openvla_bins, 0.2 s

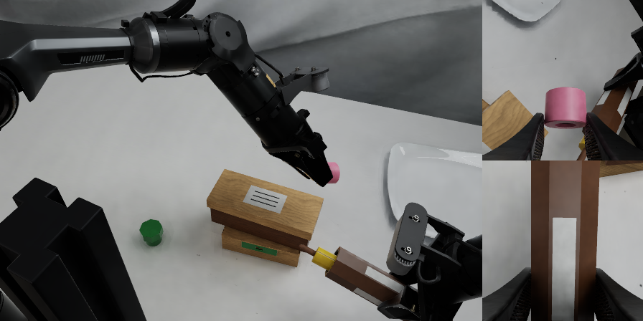R 199 173 532, -41 48 78, 46 -63 63, 42. L 103 15 563, 62 69 37, 32 21 -92, 29. Camera 616, 0 -70 -72

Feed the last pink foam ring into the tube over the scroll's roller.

128 128 128 128 128 128 79 118 136 122 152 155 148 48
